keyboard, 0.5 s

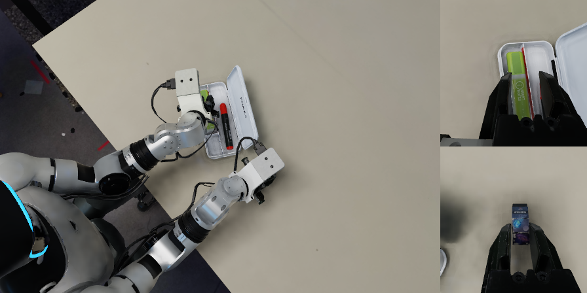R 115 821 136, 64 66 39, 55 -4 -83, 19. L -47 794 316, 10 71 70, 97 -22 8, 31. Camera 857, -1 97 24, 100 1 0

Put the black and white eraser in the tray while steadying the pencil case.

R> a30 r15 s11 i2 q20 l1 x19 L> a5 f7 w33 i9 e17 j2 x1
